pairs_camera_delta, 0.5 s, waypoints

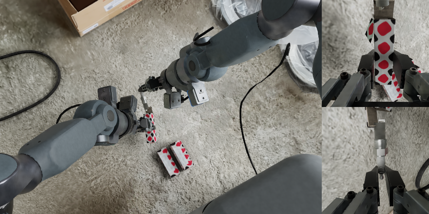R -55 -50 1444, -59 20 79, -76 22 -62, 10. L -32 62 1436, 42 11 90, 90 -19 -39, 23. Camera 1476, 0 -17 -99

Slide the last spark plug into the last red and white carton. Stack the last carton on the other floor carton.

R: position x=+7 y=-1 z=+15 rotation rx=-3.2 ry=+1.1 rz=+1.2 grip=-10 | L: position x=+0 y=+0 z=+0 grip=-5
